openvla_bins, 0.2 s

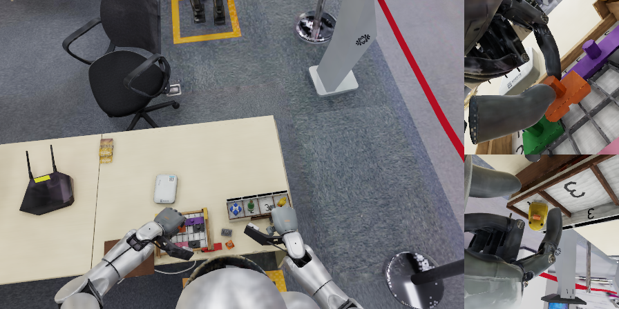R 154 236 1257, -8 26 96, -39 -90 22, 32, tips -52 145 34, -14 181 84, -19 120 31, -40 123 35, -59 115 34. L -200 282 1280, -4 36 93, -60 74 -31, 11, tips 45 -121 80, 40 -141 116, 16 -111 61, -1 -116 67, -23 -112 66. Camera 1305, -2 -46 -89

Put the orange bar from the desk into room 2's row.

128 128 128 128 128 128 141 128 128 128 128 128 128 128 128 128 128 128 128 128 128 128 128 128 128 128 128 128 20 128 128 128 128 128 128 128 128 128 128 128 128 128 128 128
